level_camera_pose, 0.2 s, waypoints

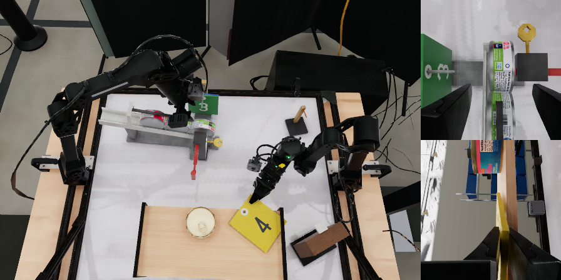R 140 911 201, -60 1 -80, -1 100 2, 5. L -46 831 461, 39 92 -4, -8 0 -100, 50. Camera 1066, 1 92 40, 100 -1 0
R535728300440501420499600502005 L489708365539592496492500400050

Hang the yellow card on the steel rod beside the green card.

R532726302440500420499600502000
